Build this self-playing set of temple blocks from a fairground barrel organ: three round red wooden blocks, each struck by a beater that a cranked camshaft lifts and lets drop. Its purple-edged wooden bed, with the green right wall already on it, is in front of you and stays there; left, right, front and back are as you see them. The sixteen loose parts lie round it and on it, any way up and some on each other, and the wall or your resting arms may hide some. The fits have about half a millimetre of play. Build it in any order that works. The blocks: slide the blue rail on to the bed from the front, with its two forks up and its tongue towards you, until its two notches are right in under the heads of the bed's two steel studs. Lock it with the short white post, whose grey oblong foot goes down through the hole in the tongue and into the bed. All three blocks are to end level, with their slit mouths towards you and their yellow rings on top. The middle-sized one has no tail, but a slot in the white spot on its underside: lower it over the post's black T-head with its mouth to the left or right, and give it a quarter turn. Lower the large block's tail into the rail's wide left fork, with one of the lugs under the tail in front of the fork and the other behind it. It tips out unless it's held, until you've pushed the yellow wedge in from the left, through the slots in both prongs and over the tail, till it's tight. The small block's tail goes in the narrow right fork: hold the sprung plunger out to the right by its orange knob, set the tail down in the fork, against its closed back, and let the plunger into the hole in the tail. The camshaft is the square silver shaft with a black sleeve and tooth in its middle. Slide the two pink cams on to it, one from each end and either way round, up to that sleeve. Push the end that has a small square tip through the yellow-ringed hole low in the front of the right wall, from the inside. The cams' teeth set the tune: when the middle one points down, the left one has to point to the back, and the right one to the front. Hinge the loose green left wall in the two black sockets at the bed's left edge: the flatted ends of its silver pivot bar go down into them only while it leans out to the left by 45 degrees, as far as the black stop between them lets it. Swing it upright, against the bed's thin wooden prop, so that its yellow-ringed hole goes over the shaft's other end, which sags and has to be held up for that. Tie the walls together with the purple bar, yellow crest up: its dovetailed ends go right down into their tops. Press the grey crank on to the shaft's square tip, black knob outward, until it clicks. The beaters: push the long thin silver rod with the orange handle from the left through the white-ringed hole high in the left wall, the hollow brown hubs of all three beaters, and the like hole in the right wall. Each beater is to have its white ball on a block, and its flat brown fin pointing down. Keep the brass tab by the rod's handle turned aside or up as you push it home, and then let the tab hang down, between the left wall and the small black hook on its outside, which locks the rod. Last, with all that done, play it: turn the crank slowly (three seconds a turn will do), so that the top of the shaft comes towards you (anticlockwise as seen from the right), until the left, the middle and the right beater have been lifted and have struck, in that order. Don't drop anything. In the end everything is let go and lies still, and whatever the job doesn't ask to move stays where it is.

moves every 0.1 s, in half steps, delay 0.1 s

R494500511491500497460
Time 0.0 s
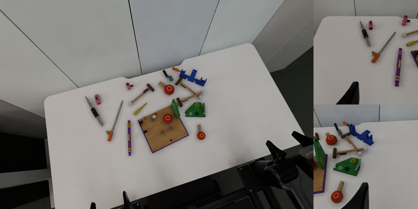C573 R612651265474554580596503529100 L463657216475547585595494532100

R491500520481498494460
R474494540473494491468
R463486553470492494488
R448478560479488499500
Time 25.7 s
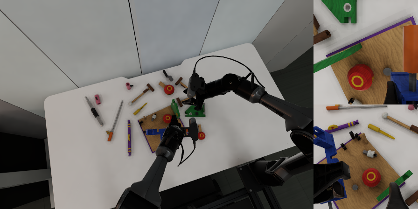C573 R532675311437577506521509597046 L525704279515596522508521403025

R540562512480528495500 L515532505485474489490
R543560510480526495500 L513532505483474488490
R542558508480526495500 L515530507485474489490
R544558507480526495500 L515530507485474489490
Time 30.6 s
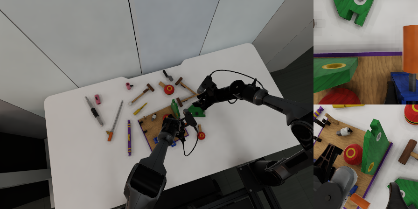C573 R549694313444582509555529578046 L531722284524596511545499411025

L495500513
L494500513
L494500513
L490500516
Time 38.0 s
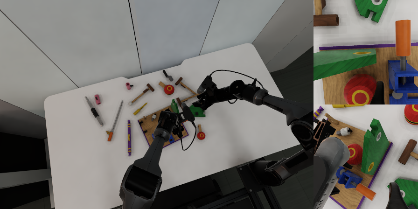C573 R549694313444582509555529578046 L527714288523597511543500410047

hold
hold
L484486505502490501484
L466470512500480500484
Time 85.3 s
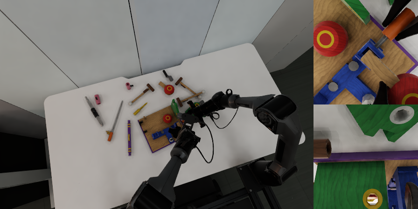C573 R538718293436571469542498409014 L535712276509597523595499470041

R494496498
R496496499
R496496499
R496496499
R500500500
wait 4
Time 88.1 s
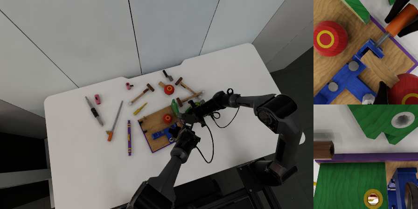C573 R540718293436571469543499410014 L535712276509597523595499470041

R521498507
R521498507
R521500507
R517498506
R512498502
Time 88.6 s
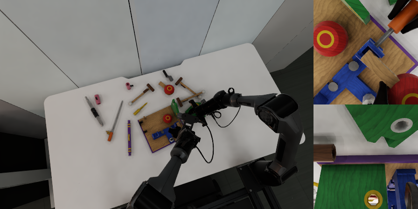C573 R541718294436571469543499410014 L535712276509597523595499470041

R506500500
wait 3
L499504502503500499490
L497506503
L499506504
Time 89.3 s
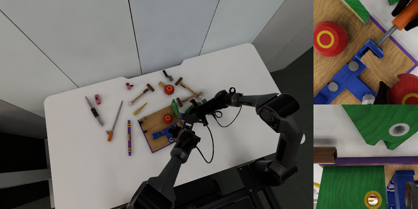C573 R542718294436571469543499410014 L535712277509597524595499470041

L497506501
L496506499
L496506499
L496506499
L496506499
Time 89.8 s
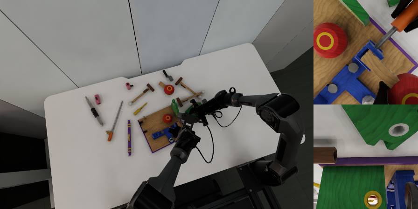C573 R542718294436571469543499410014 L535712277509597524595499469041

L498504499
hold
hold
hold
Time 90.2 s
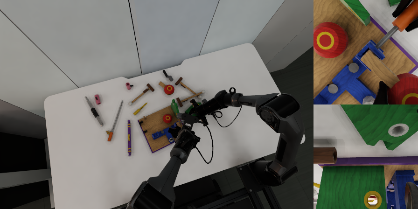C573 R542718294436571469543499410014 L535712277509596525595499469041

L500504500
L500506500
L500508500
L500508500
L500510500
L500512500
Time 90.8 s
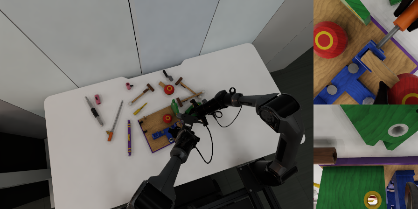C573 R542718294436571469543499410014 L535713277509597525595499470041

L500512500
L500514500
L500514500499500502490
L499516502
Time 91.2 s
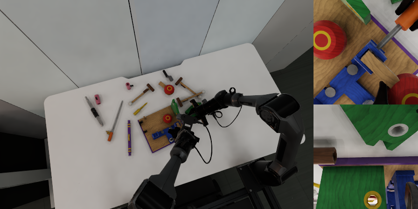C573 R542718294436571469543499410014 L535716277509597525595499470041

L500510500
L500512500
L501512498
L501510498
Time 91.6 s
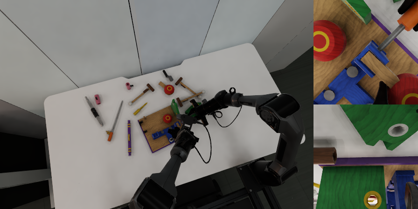C573 R542718294436571469543499410014 L535717277509597525595499470041

L501508498
L501508498
L501508498
L500500500
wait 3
R496498499
R494498498
R491498497
R491498497
R489498496
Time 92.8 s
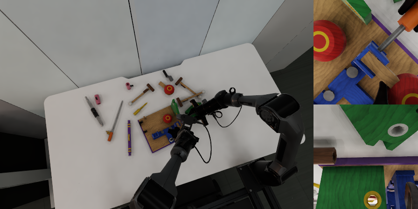C573 R542718294437571469543499409015 L535718277508597525595499470041

R487498495
R483498494
R483498494
R481498494
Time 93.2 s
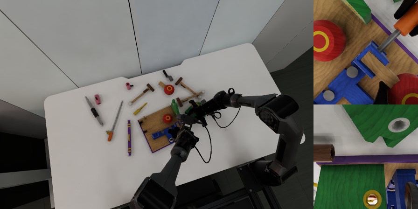C573 R541718293437571470542499409015 L535718277508597524595499470041

R481498494
R484498497
R488498498
R490498499
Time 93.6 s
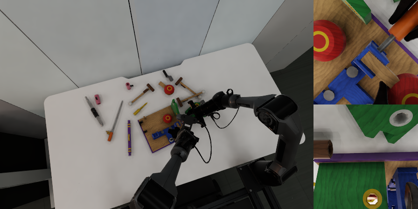C573 R539718293437571470542499409015 L535718277508597524595499470041

R490498499
R490498499
R492498499
R496498501
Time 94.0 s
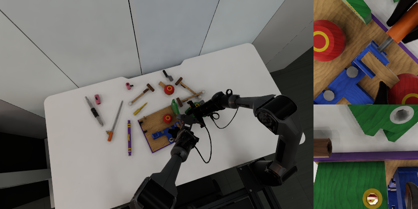C573 R539718293437572470542499409014 L535718277508597524595499470041

R496498501
R496498501
R496498501
R496498501
R496498501
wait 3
R500500500 L500500500501500498524
R504500499501500498490 L500500500501500498524
R504500499501500498516 L500500500500500500520
R504500499501500498516 L501498496
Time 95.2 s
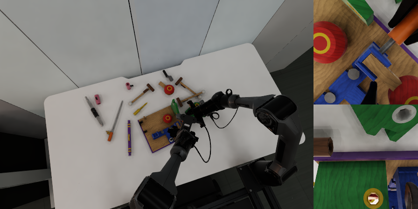C573 R538718293437572470543500410016 L534718278508597525595499470062

R504500499501500498513 L504496495
R509502505 L503496497
R510502508 L501496496
R510502508 L501496496
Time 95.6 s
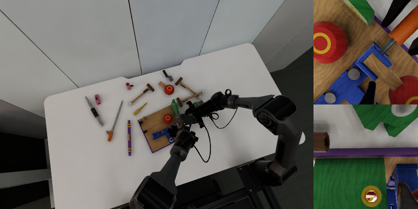C573 R538717292437571469544499410029 L534718278508597525595499470063

R510502508 L501496498
R509502505 L501496498
R507502504 L503496499
R505504504 L503496499
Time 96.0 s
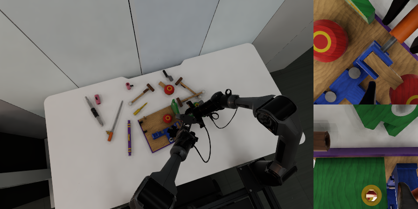C573 R538717292437571469544499410029 L534718277508597524595500470063

R506504502 L502496501
R504504499
R503502499
hold
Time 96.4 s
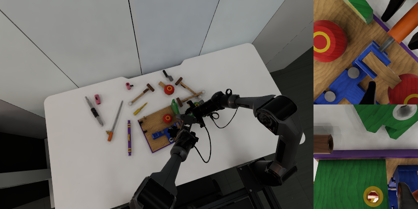C573 R538717293438572470543500410029 L534718277508597524595500470063

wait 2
R509490505 L499486496
R520478511 L497470490
R530464517 L491456489499496497500
R537456515 L486450487497492497500
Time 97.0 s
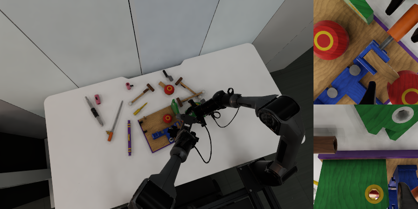C573 R540716294438573471543500410029 L534715277508597525595499470063

R523464514505494504500 L470462496495480490500
R506474513511486506500 L456474506494470485500
R492480516520478509500 L444484517494460479500
R484476522530472512500 L442488521497456478500
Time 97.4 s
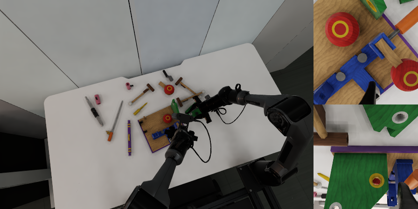C573 R544711297438573472545503411029 L530708276511597524598494480063

R480472529535466514540 L443488525500454477500
R478468533537464515540 L443486525500454475500
R478468535537464515536 L441484524500454475500
R478468533538464513517 L441484524501454477500
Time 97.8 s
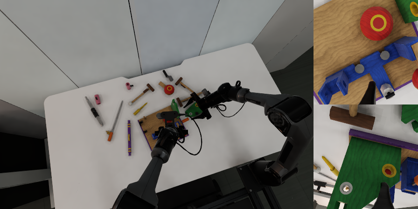C573 R542708302438574475558522421069 L521706279517595525598482505063

R479468531540464514506 L439484524501454477500
R479466531540466514500 L437484523503454478500
R481464532540466514500 L435484522503452478500
R481464532539464511500 L433484522503452478500
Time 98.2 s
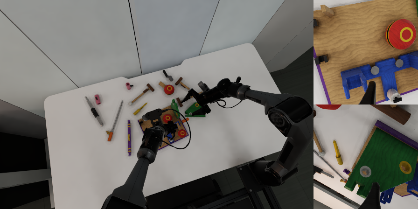C573 R540704308437575479568540439080 L511703282521593530591470530063

R481464532539464511500 L432484519505452479500
R481464530540464512500 L430484519505452480500
R482464528541464510500 L429484516505452480500
R480462529541464510500 L425484515505452480500
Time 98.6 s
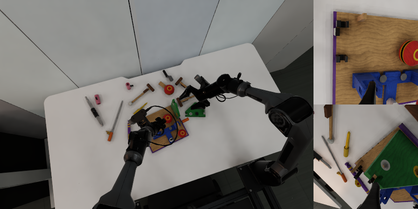C573 R538700313437576483575554461080 L501700284522590537576460552063

R481462530541464510500 L424486512506452481500
R480462527541464510500 L423486510506452481500
R480464527541466510500 L422486505508452484500
R482464528542466508500 L420486505508450484500
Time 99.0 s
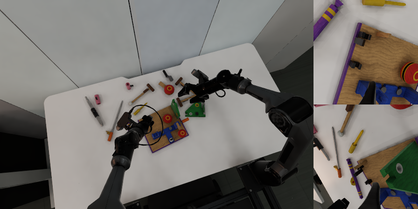C573 R536696318436576488577563487080 L489698285521587544555452568063

R482466528542466508500 L420488500508450484500
R480468527542464506500 L418488498506450483500
R480470527542464506500 L415488494507452485500
R480474527542464506500 L416488493507450485500
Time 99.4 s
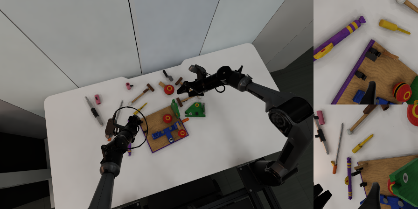C573 R534691323435576493575565514080 L477696285516584552530446579063

R479482525540464505500 L441494495505466491500
R480488523540464505500 L466498499503482497500
R480498523539466503500 L487500502502494501500
R479504525541466503500 L491500501
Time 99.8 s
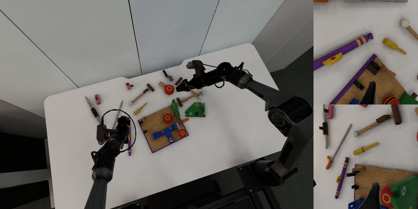C573 R532687327434575498568561541080 L469694284511582556513443581063

R478508526541466503500 L491500501
R478512528541466503500 L491500501
R477520530541468503500 L493500502
R477526530543468504500 L496500501
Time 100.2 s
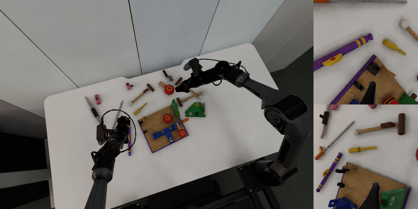C573 R530689330433574501557551565080 L469694284511582556513443581063

R477538530543470504500
R476546532543470504500
R479558531542470502500
R481568532542470502500
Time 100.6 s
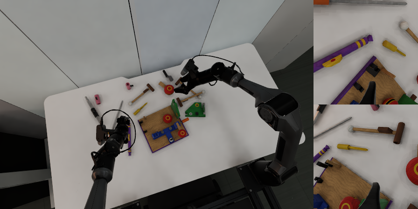C573 R528695334431573505543535583080 L468694284510582556513443581063

R485572526540472501500
R488568523536476500500
R490556522530480500500
R490534516519488500500
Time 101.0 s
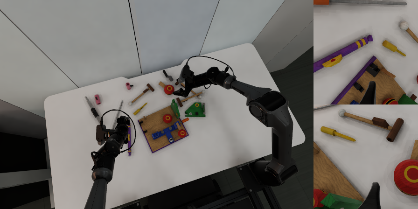C573 R527707337431572509530517594080 L468694284510582556513443581063

R491526514516490501500
R492524512515492501500
R494526513515492499500
R494524511513494500500
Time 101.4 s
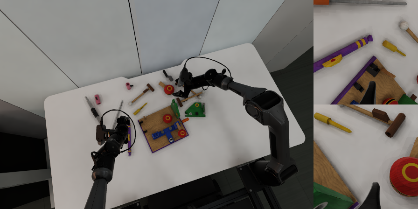C573 R527712338431572510523508597080 L468694284510582556513443581063

R494522511511494499500
R492520510510494501500
R492520510508494501500
R494520511508496501500
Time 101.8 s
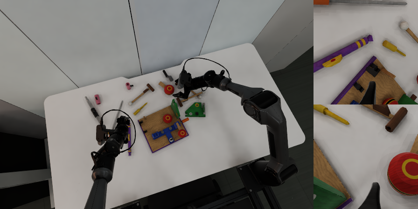C573 R527715338432572511520503598080 L468694284510582556513443581063

R495514509508498501500
R495508509
R496506507
R495506502
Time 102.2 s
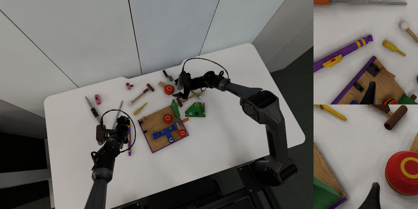C573 R527717339432572513518499598080 L468694284510582556513443581063

R495506502
R495506502
R496506501
R497502503
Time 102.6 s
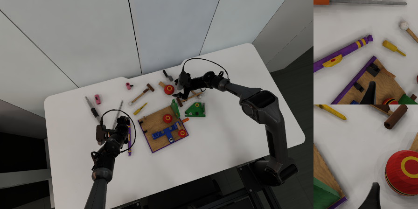C573 R527718339432572513518500598080 L468694284510582556513443581063

R497498503
R499496504
hold
hold
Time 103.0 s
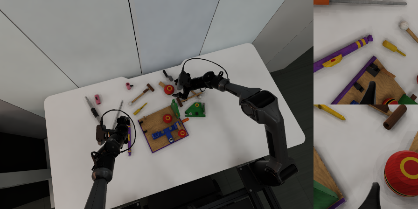C573 R526718340431572513518499598080 L468694284510582556513443581063

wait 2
R496504501
R490508499498498499500
R489510501
R488512498
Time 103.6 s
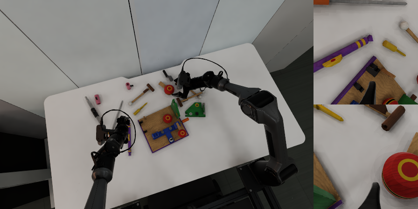C573 R526718341431571514519499598080 L468694284510582556513443581063

R487514494
R486514491
R484514492
R483514494
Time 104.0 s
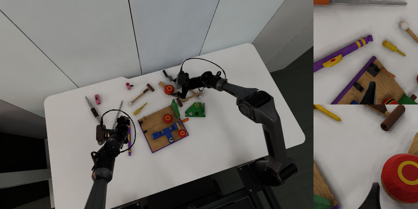C573 R524720341431571514519499598080 L468694284510582556513443581063

R485514495
R485514495
R485514495
R487514495
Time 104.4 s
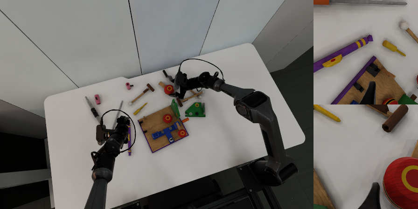C573 R522722342431571513518500598080 L468694284510582556513443581063

R487514495
R486516497
R486514497
R489510496
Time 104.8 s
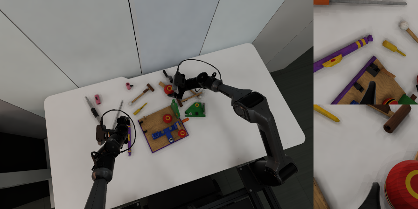C573 R520724342431571513518500598080 L468694284510582556513443581063

R493506496
R496504494
R498504495
R498504495
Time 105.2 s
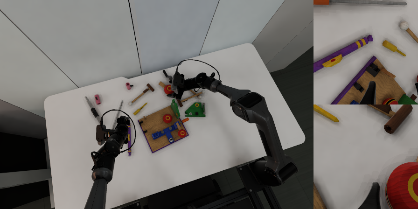C573 R519724342431571513518500598080 L468694284510582556513443581063

R498502495
R499502497
hold
hold
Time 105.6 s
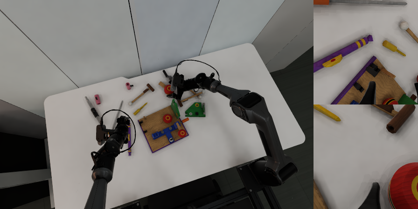C573 R519725341431572513518500598080 L468694284510582556513443581063

R500500500500500500460
R500498500500500500460
R500500500500500500460
R500500500500500500460
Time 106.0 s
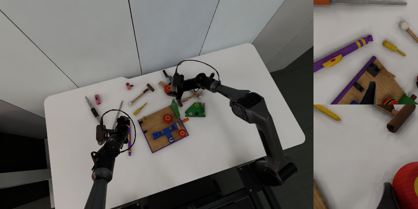C573 R519725341432572512518500598058 L468694284510582556513443581063

R500500500500498500460
R500498500500498500460
hold
hold
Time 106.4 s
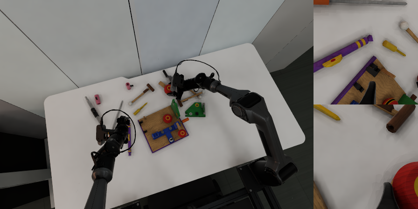C573 R519725341432572513517499598058 L468694284510582556513443581063

hold
hold
R501488498 L502506511496492492474
R500476500 L504512520494486485474
R500452500 L506520532489478475486
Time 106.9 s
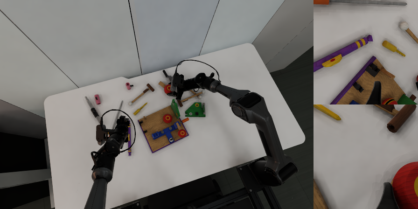C573 R519725341432572512517500599058 L468694285510582556510443582046

R499428502 L509528537486474468500
R496404501 L511532537484472467500
R495396496 L511532535484472467500
R494410492 L511526529486476472500
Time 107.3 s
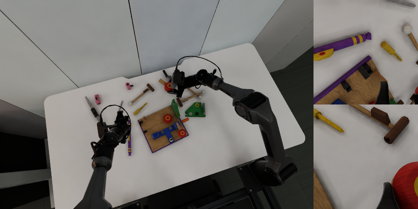C573 R519715342432572512517500599058 L468698291515584552491448585039

R476430471499504502490 L510526527486476472500
R460448450497506501490 L511528529486476472500
R455460447497508501490 L510526527488476475500
R449468445499510502490 L511528525487476477500
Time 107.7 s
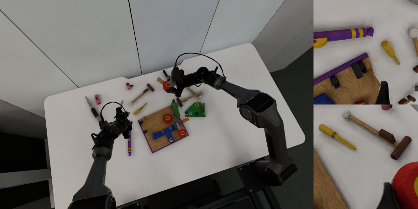C573 R515706337432572511518502598058 L470702295519585549474457586039

R449472445499514502490 L511528525485478476500
R450476443501514504490 L511530525486478474500
R450478436498516506490 L511530523484478473500
R453478433498516506490 L512532521484476473500
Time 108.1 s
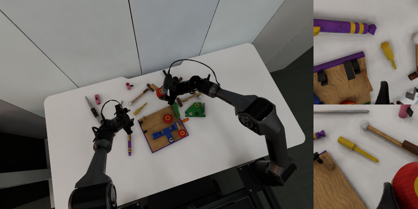C573 R507704326433573513522503598058 L470706300523586546459466584039

R456478432499518504490 L512532521483476475500
R461478430499518504490 L512532521483476475500
R466480427499518504490 L514532520483476475500
R471482425499518504490 L513534519483476475500
